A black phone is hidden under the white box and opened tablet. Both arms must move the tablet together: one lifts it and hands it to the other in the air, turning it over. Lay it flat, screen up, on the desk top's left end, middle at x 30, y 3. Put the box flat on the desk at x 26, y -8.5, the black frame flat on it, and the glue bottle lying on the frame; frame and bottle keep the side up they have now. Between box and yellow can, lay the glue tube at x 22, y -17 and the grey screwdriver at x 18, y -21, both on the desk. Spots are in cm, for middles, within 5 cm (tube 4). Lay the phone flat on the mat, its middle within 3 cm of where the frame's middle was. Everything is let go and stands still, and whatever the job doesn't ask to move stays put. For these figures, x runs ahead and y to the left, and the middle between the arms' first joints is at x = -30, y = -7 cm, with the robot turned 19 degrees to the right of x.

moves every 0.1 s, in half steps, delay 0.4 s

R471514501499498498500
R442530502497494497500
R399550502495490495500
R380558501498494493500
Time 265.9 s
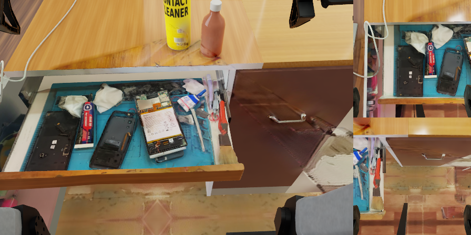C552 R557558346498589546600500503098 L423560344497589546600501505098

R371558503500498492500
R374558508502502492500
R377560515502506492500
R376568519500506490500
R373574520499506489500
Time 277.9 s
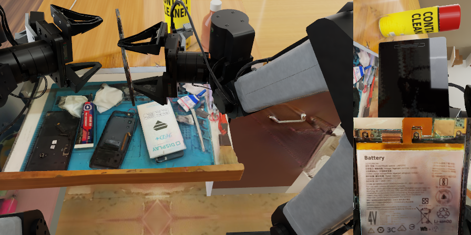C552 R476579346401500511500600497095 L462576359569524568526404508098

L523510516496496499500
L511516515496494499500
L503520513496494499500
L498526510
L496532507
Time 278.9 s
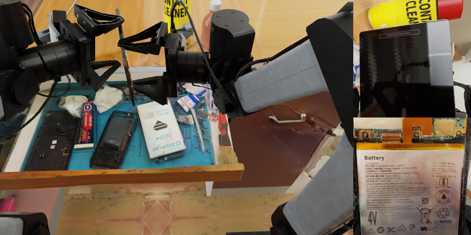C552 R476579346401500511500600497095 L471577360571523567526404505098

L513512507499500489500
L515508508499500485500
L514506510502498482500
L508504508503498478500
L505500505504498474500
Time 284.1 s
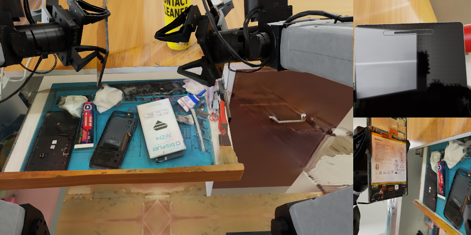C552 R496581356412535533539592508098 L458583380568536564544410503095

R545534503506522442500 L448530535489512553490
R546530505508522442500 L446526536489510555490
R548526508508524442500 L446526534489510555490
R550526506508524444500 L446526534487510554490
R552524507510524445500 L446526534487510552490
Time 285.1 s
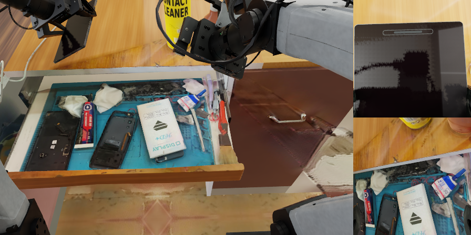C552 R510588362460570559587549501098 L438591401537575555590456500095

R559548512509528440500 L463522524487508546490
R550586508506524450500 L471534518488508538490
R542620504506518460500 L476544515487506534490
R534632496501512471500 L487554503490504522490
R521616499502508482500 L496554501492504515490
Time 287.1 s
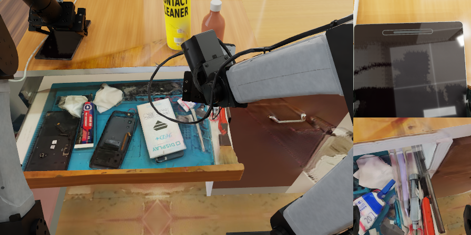C552 R522616366512569571599501483098 L422607413501589546600502493095

hold
hold
hold
hold
hold
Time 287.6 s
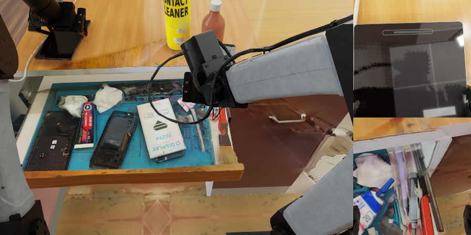C552 R522616366512570571599500483098 L422607413501589546600502493095

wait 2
R500500502500500500460 L502498500502500500514
R500498502500500500460 L502498500502500500505
R500498502500500500460
R500498502502500500469
R500496502502500500479
R500496502502500500494
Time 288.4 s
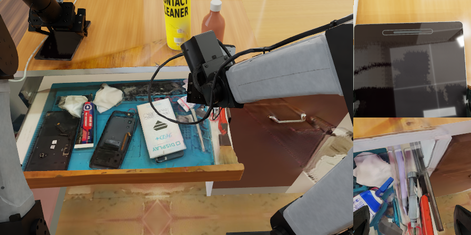C552 R522616365512570570599500483069 L422608413501589546600502493096

L499500496
L499500496
L501498496
L501498496
L501496496
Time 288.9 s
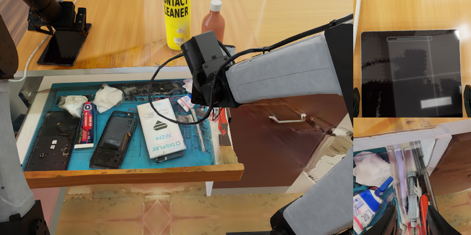C552 R522617365512570570599500483029 L422607414501588547600502493098

R500502508 L499484498
R501506513500500502500 L500474498
R505514522498500501500 L499456494
R506520526496500501500 L499438489
R506520534495498503500 L503436453
R502512542497498505500 L510442416
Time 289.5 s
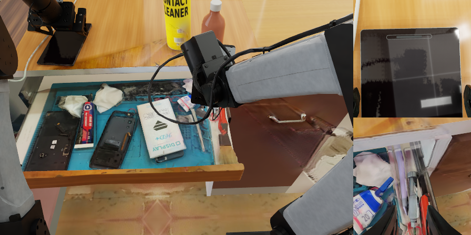C552 R522617366512570570599500483029 L422607413501589546600502493098

R499510545499496506500 L523462382498498500500
R498510543499496506500 L528476379502496499500
R499514539497494503500 L530496386504492499500
R499516537497494503500 L536508396504492499500
R498516533497494503500 L539512400506490499500
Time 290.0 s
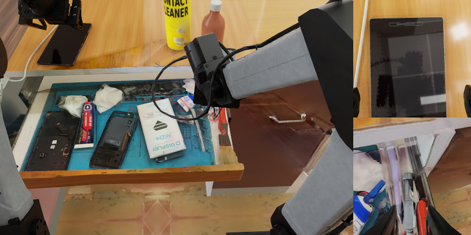C552 R524622369514573567598499481029 L424598404501589546600502493098

R497516528499496504500 L537512400507490498500
R497516522 L534510397507488498500
R495514519 L534508397507488498500
R496512517 L534518395504488499500
R496514516 L534530395502488499500
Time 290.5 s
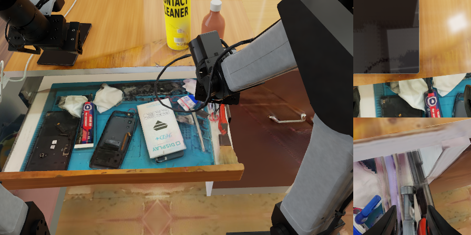C552 R525626374513575565598499481029 L431597376500589545600502496098

R497518512 L525558414500488498500
R500520510 L518578434500488498500
R501516506 L507588471498490500500
R501512504 L503584497500492500500
R502510500 L498560518504494501500
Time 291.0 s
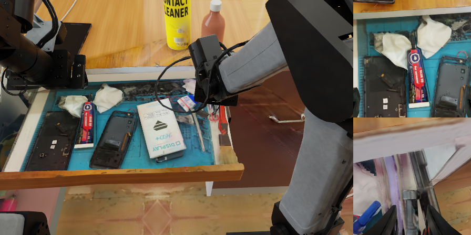C552 R525629375513575565598500481029 L438599351499587549600501500098

R502510500 L499546522506496501500
R504512499 L501528521
R504512499496496499500 L502516517
R502512499 L501512513
R501508496 L500512508
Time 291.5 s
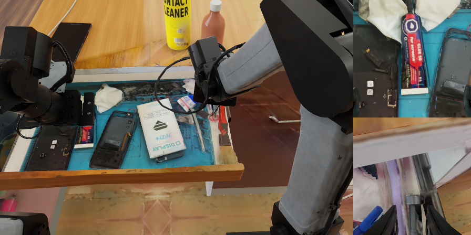C552 R524630376512574567598501481029 L440614343497588547600501504098

R500504498 L499516504
R500502498 L500516502494498501500
L500514502
L500508502
hold
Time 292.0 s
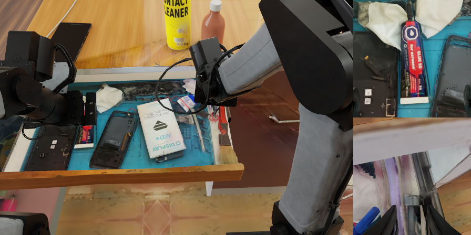C552 R525631377511574566598500482029 L440615345497586551600501505098

hold
hold
hold
hold
hold
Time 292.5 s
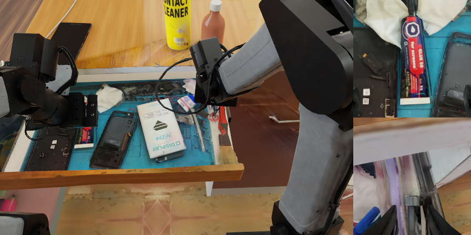C552 R524631377511574566598501483029 L440617345496588548600501506098

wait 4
R500502498498500500472
R500502498498500500472
R500502498498500500484
R500502498500500500484 L501496502
R500502498498500500484
hold
hold
hold
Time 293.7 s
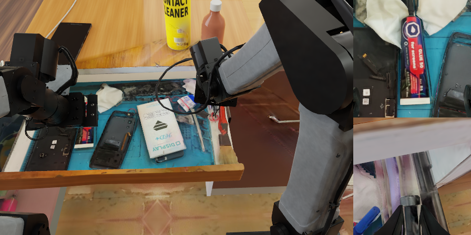C552 R524631377511574566599501483017 L440617345496588548600501506098

hold
R500484498
R500464498
R501420494
R500378490
R502340492508502502490
R496320499514502503490
R472334495510498500490
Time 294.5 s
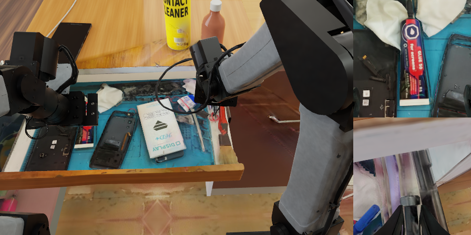C552 R525631376511576564599500483017 L440617345496587549600501505098

R450356486505496495490
R412404482502492490490
R387440480503492488490
R378468486505494487490
R376484494505496487490
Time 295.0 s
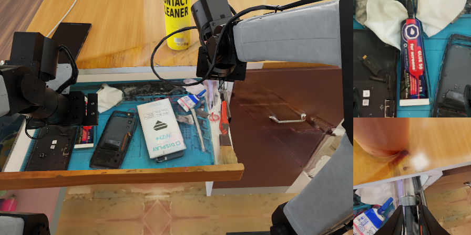C552 R523605374510576564599500485017 L440617345496587549600501505098

R377478507509496488490
R374468516513498491490
R395462557514500493490
R418466589514500495490
R460470620513504497490
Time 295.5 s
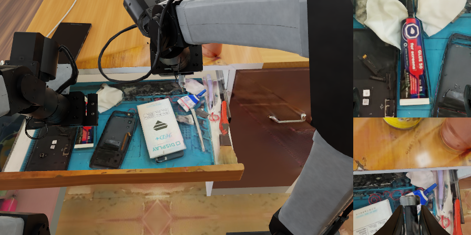C552 R498600369508578562600491498017 L440617345496587548600501505098

R493472636511504497490
R510472634511504497490
R508472628509500498490
R497484602508496500490
R492498584506494501490
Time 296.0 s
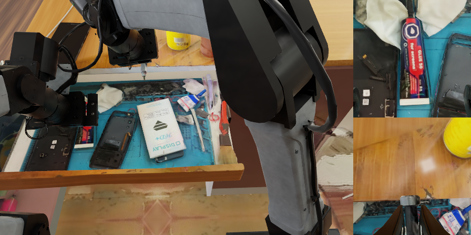C552 R478599381509577563599487502017 L440617345496587548600501505098

R491516551504494501490
R490526533506496501490
R489520520508496502490
R487514519511498505490
R485502521511498505490
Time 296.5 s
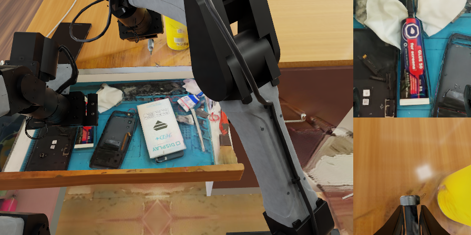C552 R481601403512576564599485499017 L440617345496587548600501505098

R487498518511498505490
R488498516507498504490
R488498514507498504490
R491498512507498504490
R491498512507498504490
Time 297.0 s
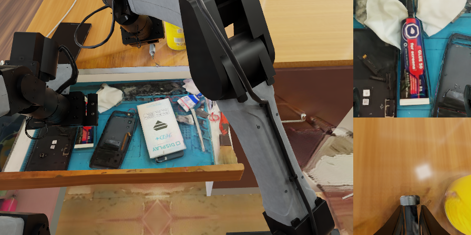C552 R481605404512576564599484500017 L440617345496587548600501505098

R491498512505500503490
R494498509
R494498507
R494498507
R494498507
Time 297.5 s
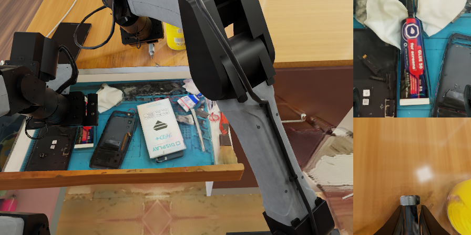C552 R480605405512575565599484500017 L440617345496587548600501505098

R497498505
R497498503
hold
hold
hold
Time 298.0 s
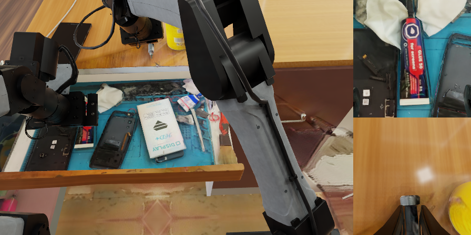C552 R480605405511574566599485500017 L440617345496587548600501505098

hold
hold
R500498500500500500514 L500500500500500500460
R500496500500500500512 L500500500500500500460
R500486500500500500511 L499506504500500500470
R502470500 L500512508500500500491
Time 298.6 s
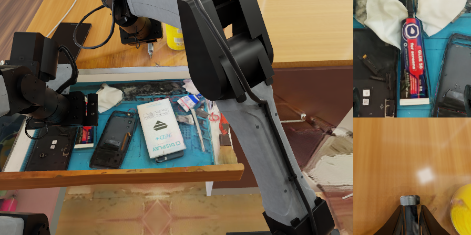C552 R479605406511574566599485500017 L440617345496587548600501505098

R501446494 L500520516
R502436484 L501522523
R508444442 L500524527
R509452403 L499524529
R516448368 L499526529
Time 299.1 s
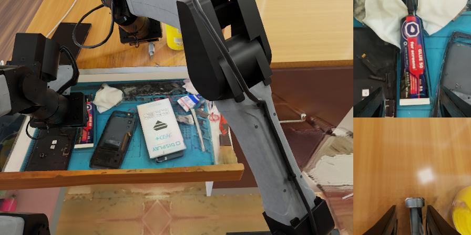C552 R479604407510574566599486501028 L440618345496588547600502505051

R509420356506502501500 L499528529
R510406358511504505500 L498528526
R519412363513506505500 L498528524
R550426374509508504500 L498528518
R575438380503510503500 L499528514
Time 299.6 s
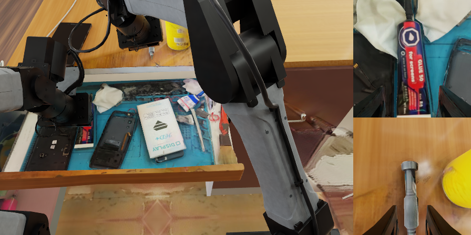C552 R480602394511577562599483503028 L440623350496588546600502505051

R608444405501510504500 L499526506
R630444425499508506500 L498528501
R643452438496506507500 L497528497
R645458447494502509500 L497528495
R639468446490498506500 L498528493
